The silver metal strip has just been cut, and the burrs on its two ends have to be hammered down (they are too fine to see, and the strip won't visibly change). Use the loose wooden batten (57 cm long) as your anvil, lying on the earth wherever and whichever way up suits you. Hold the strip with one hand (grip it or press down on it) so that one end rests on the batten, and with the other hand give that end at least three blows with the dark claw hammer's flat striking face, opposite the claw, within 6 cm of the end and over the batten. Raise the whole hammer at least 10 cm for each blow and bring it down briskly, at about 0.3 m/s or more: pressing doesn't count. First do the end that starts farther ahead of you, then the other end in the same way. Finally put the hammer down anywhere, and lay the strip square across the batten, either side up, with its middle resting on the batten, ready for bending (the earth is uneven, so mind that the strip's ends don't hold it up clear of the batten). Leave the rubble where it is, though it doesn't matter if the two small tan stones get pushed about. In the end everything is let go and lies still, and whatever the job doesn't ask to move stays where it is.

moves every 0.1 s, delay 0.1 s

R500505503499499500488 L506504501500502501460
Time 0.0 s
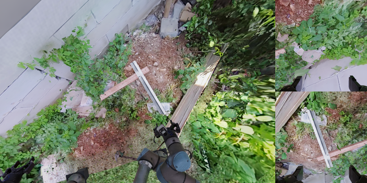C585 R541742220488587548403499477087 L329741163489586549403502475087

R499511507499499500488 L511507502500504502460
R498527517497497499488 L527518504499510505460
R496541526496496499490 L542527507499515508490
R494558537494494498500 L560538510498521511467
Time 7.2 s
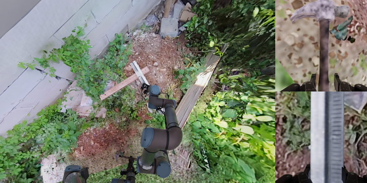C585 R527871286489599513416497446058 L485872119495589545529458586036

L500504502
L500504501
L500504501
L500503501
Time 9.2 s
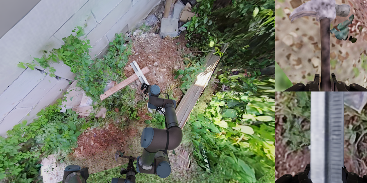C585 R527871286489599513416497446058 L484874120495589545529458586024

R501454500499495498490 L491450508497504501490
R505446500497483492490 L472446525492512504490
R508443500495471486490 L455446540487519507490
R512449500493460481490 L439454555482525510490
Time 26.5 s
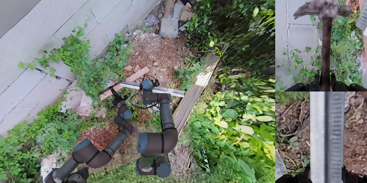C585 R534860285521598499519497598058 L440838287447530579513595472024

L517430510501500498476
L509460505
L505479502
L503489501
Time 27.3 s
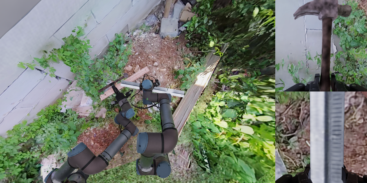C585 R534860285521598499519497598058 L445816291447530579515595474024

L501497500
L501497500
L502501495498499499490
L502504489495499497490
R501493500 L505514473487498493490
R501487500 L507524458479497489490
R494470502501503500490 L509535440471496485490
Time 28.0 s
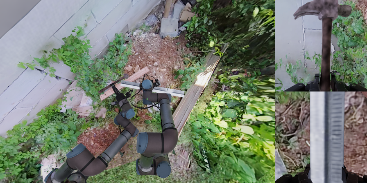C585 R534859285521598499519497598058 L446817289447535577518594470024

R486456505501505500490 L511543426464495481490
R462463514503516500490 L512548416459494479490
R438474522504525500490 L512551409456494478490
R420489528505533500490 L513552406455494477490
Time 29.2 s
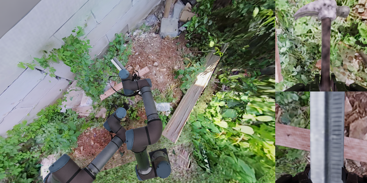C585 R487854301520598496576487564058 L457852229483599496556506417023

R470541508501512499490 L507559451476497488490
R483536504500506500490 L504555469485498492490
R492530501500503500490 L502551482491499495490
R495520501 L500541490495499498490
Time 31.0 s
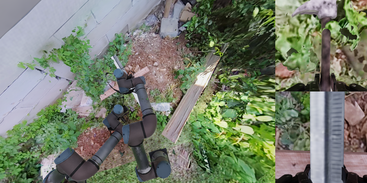C585 R478867304520598495583486553058 L460874215497596471558478422023

hold
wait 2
R500500500500500500520 L500499501500500500520
R500499500500500500520 L500498501500500500520
R500499500500500500520 L500498501500500500520
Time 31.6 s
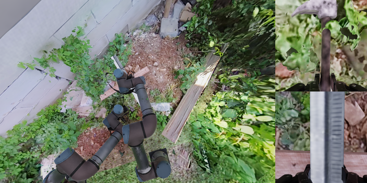C585 R478867304520598495583486553058 L459874214496595471558478422023

R500499500500500500520 L501498501500500499520
R499494500500500500517 L501493503500500499512
R498489500 L502488504
R495473501 L502473509
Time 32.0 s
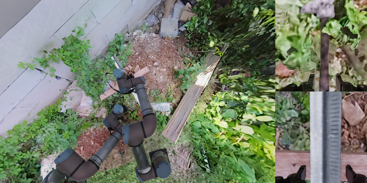C585 R478867304520598495583486553078 L459874214497595470558478422043

R492458503 L503459513
R488441504 L503442518
R486429504 L504430522
R487434504 L503435520
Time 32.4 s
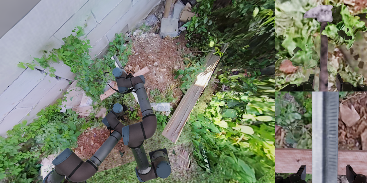C585 R476859305520598494583486553078 L459866217497595470558477422043

R489443503 L503444518
R492460502 L502461512
R495475501 L502475508
R497485500 L501485505
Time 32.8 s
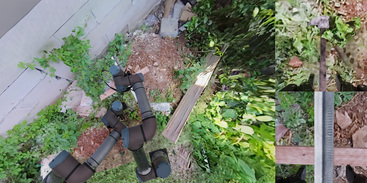C585 R473845306520598494583486553078 L460853221497595470558477422043

R499492500 L501491503
R499495500 L501494502
R500496500 L501496502
R500497500 L501497501
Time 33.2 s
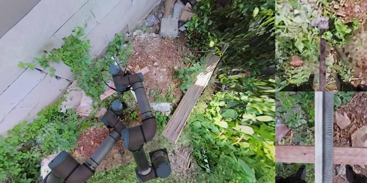C585 R473843306520598494583486553078 L460851222497595470558477422043

R500497500 L501498501
R500497500
R500497500
R500498500
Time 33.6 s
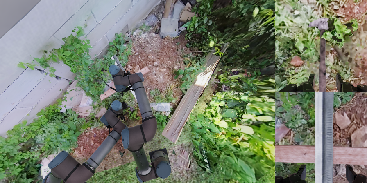C585 R473843306520598495583486553078 L460850222497595470558477422043

hold
hold
hold
hold
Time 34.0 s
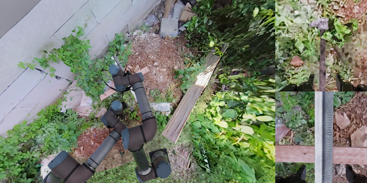C585 R473842306520598495583486553078 L460850222497595470558477422043

hold
hold
hold
hold
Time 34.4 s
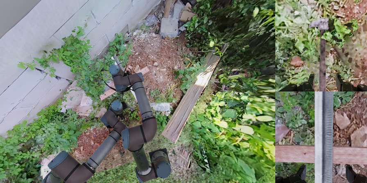C585 R473842306520598495583486553078 L460850222497595470558477422043

hold
hold
hold
hold
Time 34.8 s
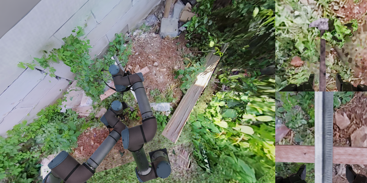C585 R473842306520598495583486553078 L460850222497595470558477422043

hold
hold
hold
hold
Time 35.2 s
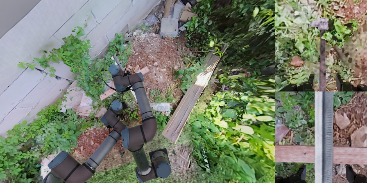C585 R473842306520598495583486553078 L460850222497595470558477422043

done
